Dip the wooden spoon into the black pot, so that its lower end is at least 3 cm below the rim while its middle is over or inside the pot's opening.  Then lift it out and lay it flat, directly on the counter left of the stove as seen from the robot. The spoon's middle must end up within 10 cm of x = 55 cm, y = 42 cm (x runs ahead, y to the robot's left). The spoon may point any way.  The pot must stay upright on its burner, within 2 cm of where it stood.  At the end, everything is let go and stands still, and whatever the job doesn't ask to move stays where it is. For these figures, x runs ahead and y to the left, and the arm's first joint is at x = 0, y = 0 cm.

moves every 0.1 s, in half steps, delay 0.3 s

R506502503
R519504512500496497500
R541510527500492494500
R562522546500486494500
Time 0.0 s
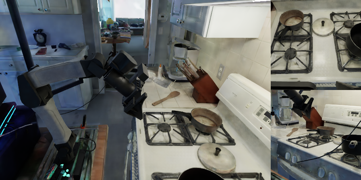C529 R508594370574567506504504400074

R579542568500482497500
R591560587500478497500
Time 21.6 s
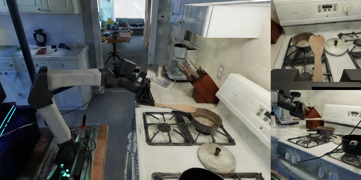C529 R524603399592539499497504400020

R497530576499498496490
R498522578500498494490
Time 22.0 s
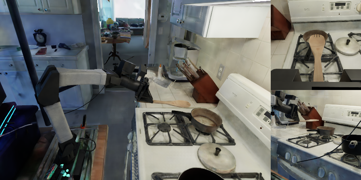C529 R524608413592539504503502400020

R506506584505496490490
R508510582503496492490
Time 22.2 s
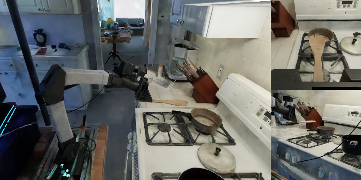C529 R523611420592539506506501400020

R508512582503494492490
R509518581503494492490
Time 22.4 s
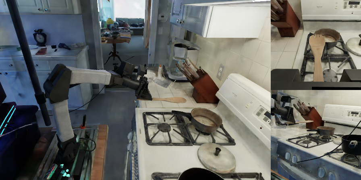C529 R524613427593537509509501400020

R511520580503492492490
R511522580502492493490
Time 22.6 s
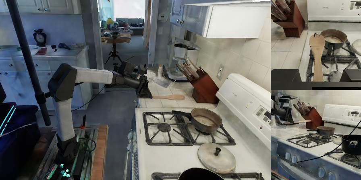C529 R525614434593536511512501401020

R514526577500492494490
R517528580500490494490
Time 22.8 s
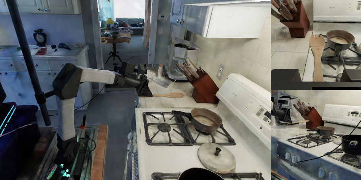C529 R526616441593534514515502401020

R518530579500490494490
R515536578500488494490
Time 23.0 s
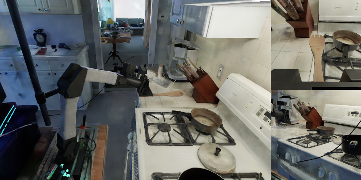C529 R527619447593533517517502402020

R515540581500486494490
R514542580500486494490
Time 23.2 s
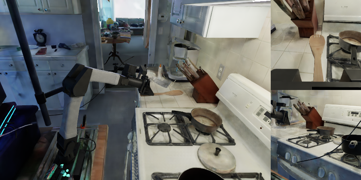C529 R530622453593532519520502402020

R510554573500486497490
R507562564500488497490
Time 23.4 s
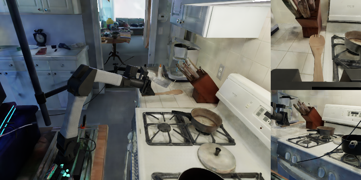C529 R532625459593530522522502402020

R505564555500490497490
R500548541499492499490
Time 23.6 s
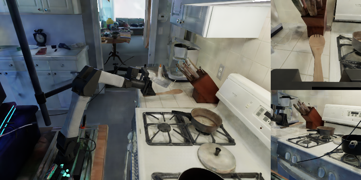C529 R534629465592529525525502403020

R496542528
R498532524
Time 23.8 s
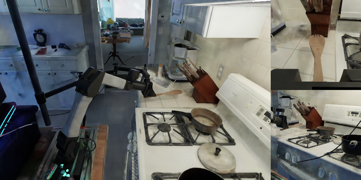C529 R535634469592528527528502404020

R496530522
R494536520
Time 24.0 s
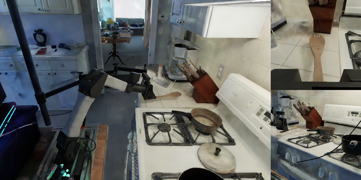C529 R536639471591529528529500404020

R491534517
R492528515
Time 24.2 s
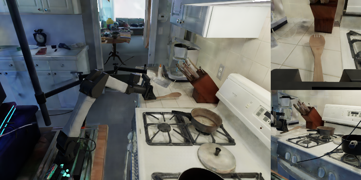C529 R536641472592528529529501404020

R491526514
R491526514
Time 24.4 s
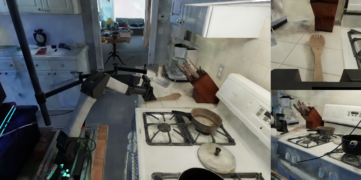C529 R537643473592528529530501404020

R491530514
R488530514
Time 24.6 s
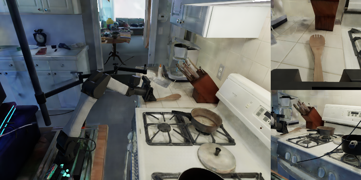C529 R537645473592528529530501404020

R490524512
R488516511
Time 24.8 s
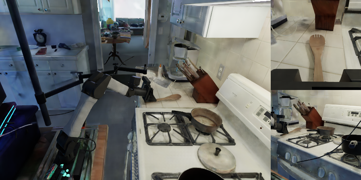C529 R537646473592528529530501405020

R488512511
R488510511
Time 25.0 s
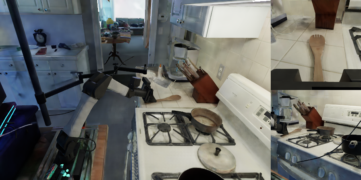C529 R537648473592528529530501405020

R488512511
R488512511
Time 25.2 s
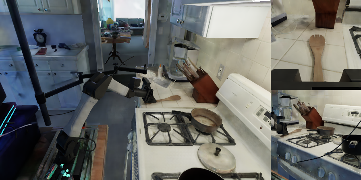C529 R537648474592528529530501405020

R490512507
R493512501
R497510497
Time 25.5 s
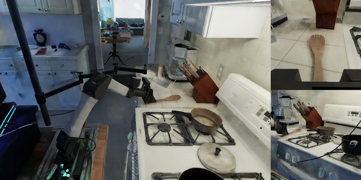C529 R537648474592527529530502405020

R500508494
R500508494
